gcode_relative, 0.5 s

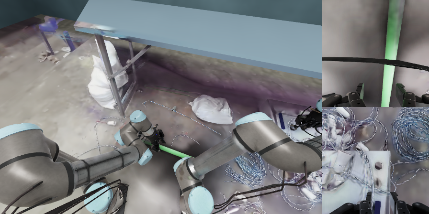R 394 -891 275, 0 1 -100, 24 97 1, 35. L 295 -52 130, -16 -46 -87, 95 -33 0, 58. Camera -49 -37 979, 62 0 -78, 3 -100 2

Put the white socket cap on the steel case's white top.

T1 G91 G1 X0.0 Y0.1 Z-0.4 A0.0 B0.0 C0.0 S35.8
T2 G91 G1 X0.4 Y0.1 Z-0.5 A0.0 B0.0 C0.0 S57.9
